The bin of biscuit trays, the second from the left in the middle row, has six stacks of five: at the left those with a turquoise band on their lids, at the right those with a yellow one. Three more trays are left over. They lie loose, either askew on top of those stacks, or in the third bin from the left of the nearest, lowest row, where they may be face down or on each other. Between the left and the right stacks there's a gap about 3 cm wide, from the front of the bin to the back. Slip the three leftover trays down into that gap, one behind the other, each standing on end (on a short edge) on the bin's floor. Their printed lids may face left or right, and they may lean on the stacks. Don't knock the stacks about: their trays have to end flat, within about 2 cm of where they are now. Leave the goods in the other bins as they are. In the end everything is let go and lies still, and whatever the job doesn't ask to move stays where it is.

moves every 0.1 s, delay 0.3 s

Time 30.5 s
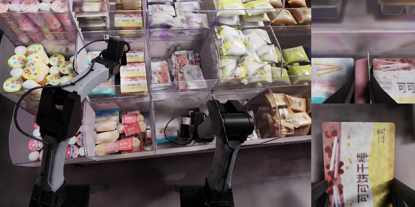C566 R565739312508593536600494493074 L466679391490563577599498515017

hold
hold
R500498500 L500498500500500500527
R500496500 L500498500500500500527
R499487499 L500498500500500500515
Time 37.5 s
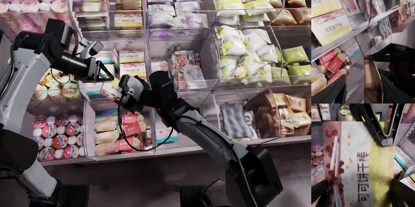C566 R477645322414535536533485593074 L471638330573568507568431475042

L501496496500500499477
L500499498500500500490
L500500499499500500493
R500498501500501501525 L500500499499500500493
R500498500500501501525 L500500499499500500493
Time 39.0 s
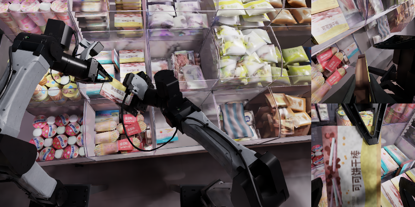C566 R483641321415536538535485592098 L472637329572569508569432475017

R552574495498491478500 L477485559521463531490
R553579495497490477500 L475507564516460532504
R551579492496488478500 L479539556506465530500
R549574490497487480500 L483568546497471528490
R544572485496486482500 L485561530495480521490
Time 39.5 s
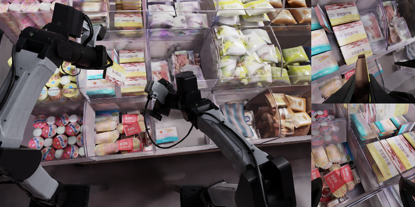C566 R506660322427559535532484593098 L471630344540581543591463483017

R541573479494485484500 L488536520498486514504
R537579471491483485500 L490510514503491508500
R536582465489482487500 L494501512504494505500
R531586461489479490500 L497501510503497504500
R528586461490477492500 L498501510503498504500
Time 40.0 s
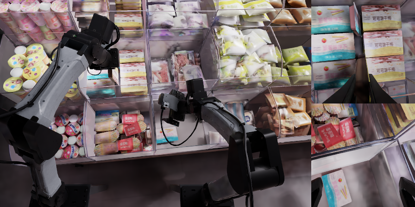C566 R523684321439576524520485597098 L468649355508589544599488507017

R518579463492478495500 L499501510503498503500
R510570466495481498500 L499501510503498503490
R502547476498487500500 L500502508502498503504
R499530481498492501500 L499503505
R498514486498495501500 L499502503
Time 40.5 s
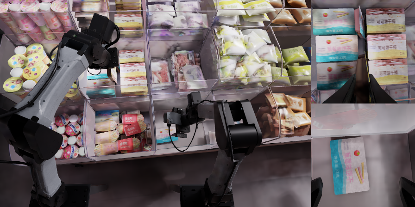C566 R536720310449586499496499600098 L467649356504589546599490511017

R499508486497496501500
R499506487497497501500
R499506487497497501500 L500500500500500499490
R499506487497498501500
R499506487496498501500 L500501500499501500504
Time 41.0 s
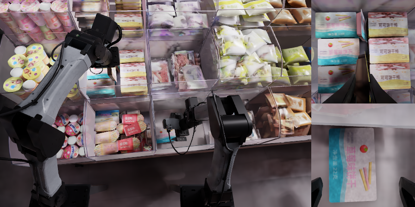C566 R536729308450586496489498599098 L466650358501588548599493512017

R499505488497498501500
R499503490498499501500
R499501492 L500501498
R499500494 L501501498
R498499498
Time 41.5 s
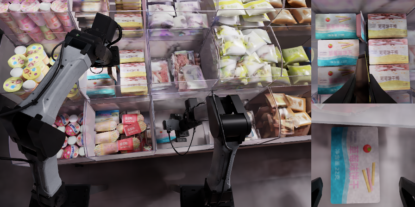C566 R536730307450586495487499599098 L467649359501588548599492512017

R498499499
hold
hold
hold
hold
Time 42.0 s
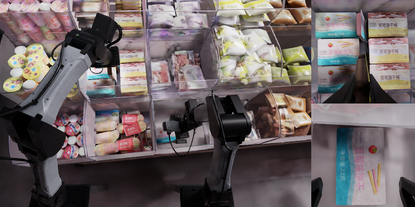C566 R536730305449586493487500599098 L467650358501588547599493512017

L501503500499500499500
L502506499
L502506499
L501508499498500499500
L500511499497500500490
L500513499497499500504
L501513498496499500500
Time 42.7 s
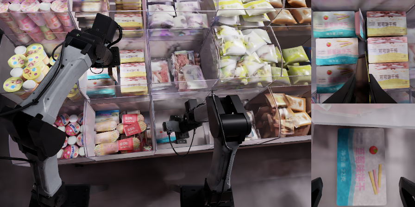C566 R536730305449586493487500599098 L467650358502588547599492511017

L500513498496499500500
L500512498497499500500
L501510498497499500500
L500510498497499500500
L500511498497499500500
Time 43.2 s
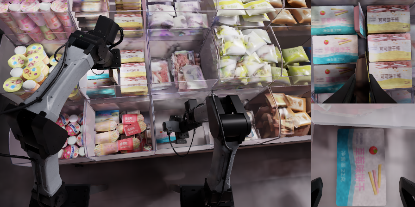C566 R536730305449586493487500599098 L468654358502590543599493511017

R499501500 L500511498497499500500
R498503500500499500500 L500511498497499500490
R498504499 L500511498497498500490
R498506499 L500513497496498500504
R498507499 L500513497496498500500
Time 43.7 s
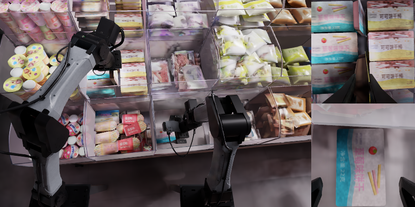C566 R536730305449586493486500599098 L468656358501591541599494511017

R499507498 L500511498497498500500
R499507498 L500510498497498500500
R499508499 L500511498497498500500
R499508498 L500510498497498500500
R499508498 L500510498497498500500
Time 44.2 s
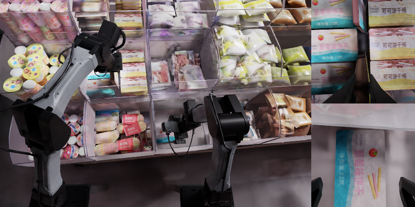C566 R535731305449586493485499599098 L468660357500593538599495512017

R499507499498500500500 L500510498497498500500
R499507499 L500509499497498500500
R498507500 L501509499497498500500
R498507502 L501509500497498500500
R498506504 L501507500
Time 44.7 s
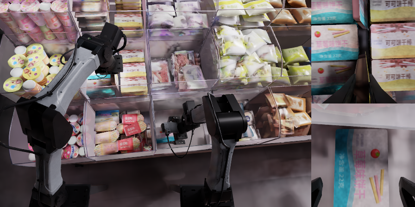C566 R534734304449586492485500599098 L468664356499594534599496512017

R498506504 L501507500498498499500
R498506504 L500508499498498499500
R498506505 L500508499497498499500
R498506505 L501509499497498500500
R498507505 L501510499497498500500
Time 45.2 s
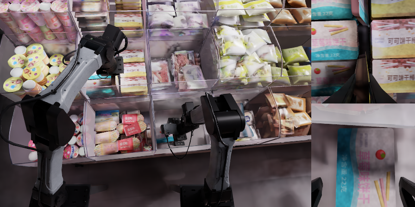C566 R534736303449586491485501599098 L468667356499595531599497512017

R497506506 L501509499497498500500
R497506506 L500508499497498500500
R497506506 L501508500
R498506506 L501508500498498500500
R499504505 L501509499498498500500
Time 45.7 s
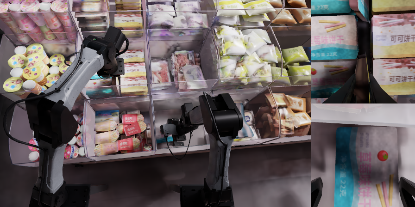C566 R533738303449586491485502599098 L468671356498596527599498512017

R499503506 L501510499497498500500
R499502506 L500509499497498500500
R499502506 L500509499498498500500
R499502506 L501509499498498500500
R499502505 L500509498498498500500
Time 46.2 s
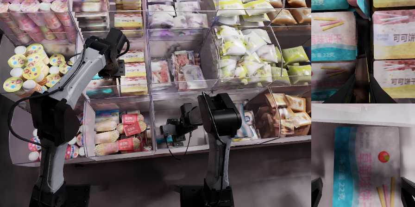C566 R533739303449586491485502599098 L469674355498597524599499512017

R499501503 L500511499497498500500
L500511498497498500500
L501510498498498500500
L500509498498498499500
L500510498497498500500
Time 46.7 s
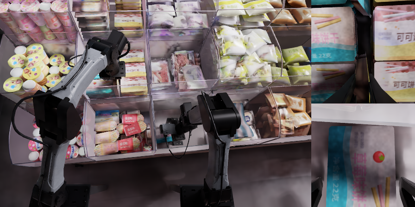C566 R533739304449586492485501599098 L469677355497598521599500512017

R500500499 L500512498497498500500
R500500499500500500470 L500511498498498500490
R500500499500500500470 L500506498
R500500499500500500486 L500504498499498500504
R500500499500500500494 L500504498
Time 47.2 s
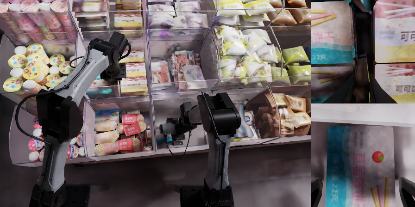C566 R533739304449586492485501599098 L469679355497598519599501512017

R501500499500500500494 L500504498
R501500499500500500494 L499504498
R500500499500500500505 L499504498499498500490
L499504498
L499503498499499500504
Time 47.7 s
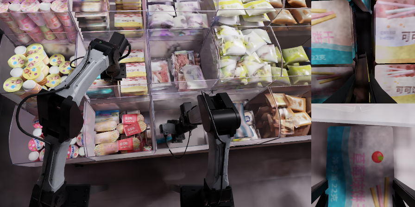C566 R533739304449586492486501599075 L469680355497598518599501513017

L499503498
L499503498
L500502498499500500490
hold
L500500499499501500504
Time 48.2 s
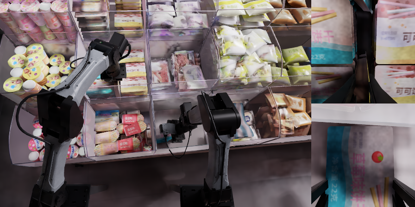C566 R533739304449586492486501599075 L469680355497598518599500514017

L500501499
hold
hold
hold
hold
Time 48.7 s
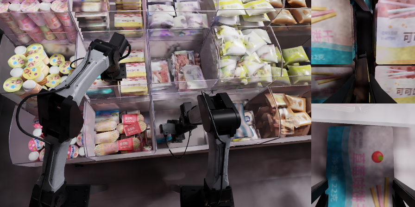C566 R533739304449586492486500599075 L469681355497598518599500515017

R501498499 L500500500500500500527
R502496499 L500500500500500500527
R503487500 L500499501501500500515
R505479501 L500498502
R513465508501503498500 L499496502
R520454519504506497500 L499494502
R525437526505511498500 L500487503504500501500
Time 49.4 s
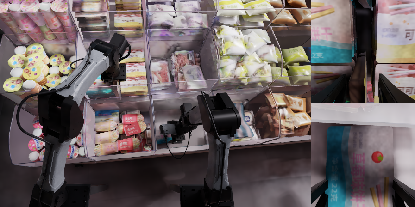C566 R533739302449585490486503599075 L469681354497599517599500515043

R527426525503515500500 L500479503507500501500
R517417524501517504500 L499470505509500501500
R506413525500518508500 L498461506512500501500
R490413534502517513500 L495448510516498500500
R480413540505516516500 L491438513518496499500
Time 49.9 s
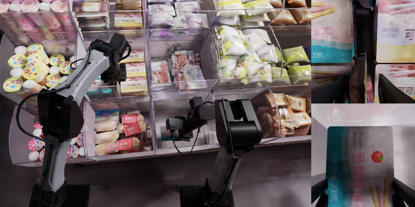C566 R539721302450586490494509599075 L469681354497599517599500515043

R467415541504513519500 L486430515520494498525
R458415538503510521500 L483427515521493497525
R447416533501506524500 L482416509522491494511
R440415527499504526500 L479406502522490491500
R435416523497501528500 L484402483519491488500
